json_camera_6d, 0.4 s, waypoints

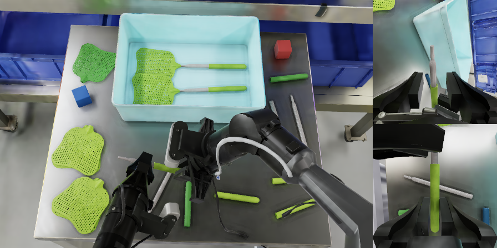R -11 92 777, -51 36 78, 13 -86 49, 12. L -84 80 763, 18 -61 77, 33 -70 -63, 34. Camera 842, 3 -41 -91
{"right": {"position": [-0.011, 0.092, 0.777], "rotation": [-0.852, -0.350, -0.389, 0.133, -0.863, 0.487], "gripper": 0.012}, "left": {"position": [-0.084, 0.080, 0.763], "rotation": [-0.926, -0.368, -0.079, 0.332, -0.701, -0.631], "gripper": 0.034}}

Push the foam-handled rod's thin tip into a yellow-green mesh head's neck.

{"right": {"position": [0.022, 0.099, 0.789], "rotation": [-0.892, -0.236, -0.384, 0.068, -0.913, 0.402], "gripper": 0.000}, "left": {"position": [-0.119, 0.095, 0.744], "rotation": [-0.963, -0.268, -0.034, 0.242, -0.796, -0.554], "gripper": 0.034}}
